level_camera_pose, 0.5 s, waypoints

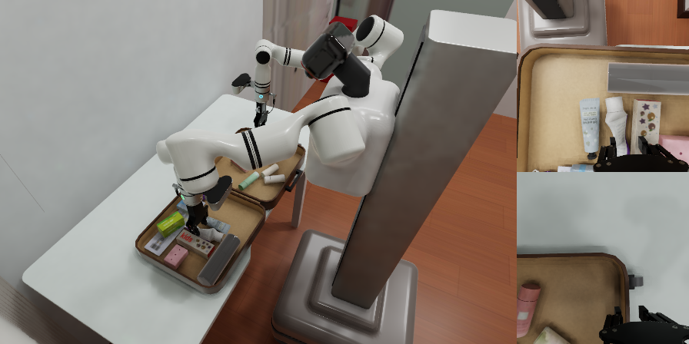R 14 816 1067, 0 100 1, 47 0 88, 30. L -178 822 574, 2 100 1, -41 2 -91, 36. Camera 894, 0 71 70, 100 0 0
R503704517500600501547500588030 L456705393502600501459502409036

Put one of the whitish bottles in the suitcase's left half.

R506701502486599498511504599037 L448704373501600501455501411032
